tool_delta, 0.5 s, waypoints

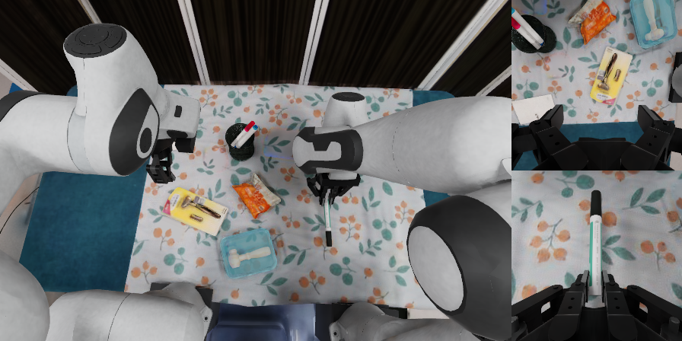R 192 834 219, 0 88 -47, -100 0 0, 13. L -186 587 248, 0 100 -4, -8 -3 -100, 85. Camera 890, -1 94 35, 100 2 0

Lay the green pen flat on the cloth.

R482499518499499501487
